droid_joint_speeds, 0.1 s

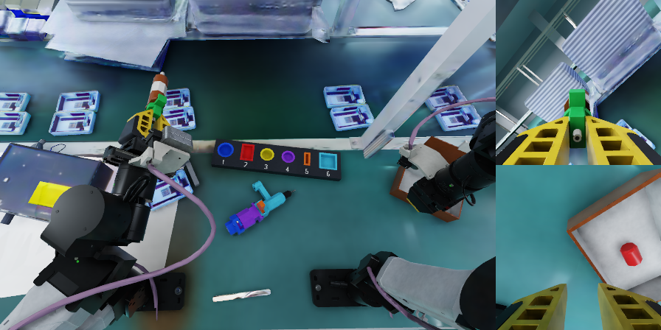R joints -38 81 50 -57 3 -67, 172 -380 72, -1 -7 -100, 47 -88 6, 25. L joints -31 29 10 25 -23 47, 261 150 250, 99 -13 9, -3 -71 -71, 12. Camera 22 2 590, 41 -1 -91, -2 -100 0

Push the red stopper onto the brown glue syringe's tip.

[-0.10, 0.14, 0.06, 0.11, -0.04, -0.40, 0.73, 0.00, 0.00, 0.00, 0.00, 0.00, 0.00, 1.00]
